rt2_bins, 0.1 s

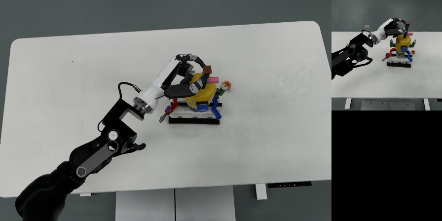R 372 -395 260, 14 98 -13, 88 -18 -44, 25, tips -42 126 187, -45 172 205, -49 122 152, -69 128 142, -89 134 133. L 451 -69 326, 7 -95 31, 100 7 1, 14, tips 38 103 197, 41 154 210, 44 111 155, 66 115 148, 87 119 142. Camera 158 27 959, 30 0 -95, 0 -100 0

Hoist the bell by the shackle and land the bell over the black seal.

0 128 128 128 128 129 128 173 128 128 128 128 128 128 128 128 128 128 128 128 128 128 128 128 128 126 128 128 128 255 128 128 128 128 128 128 128 128 128 128 128 128 128 128 128
